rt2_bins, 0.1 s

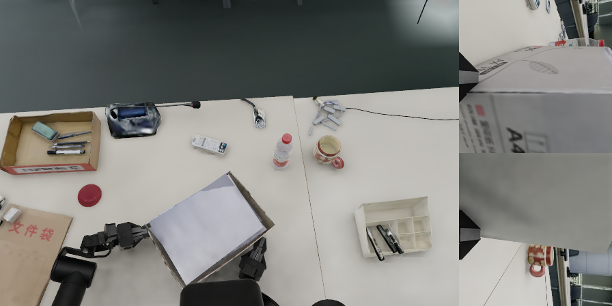R 281 -129 72, 87 -44 -20, -45 -89 1, 0. L 341 238 65, 24 -92 -32, -97 -25 -2, 0. Camera 77 -30 1325, 39 0 -92, -4 -100 -2

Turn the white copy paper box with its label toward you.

0 129 128 129 128 127 128 255 127 128 128 128 129 128 255
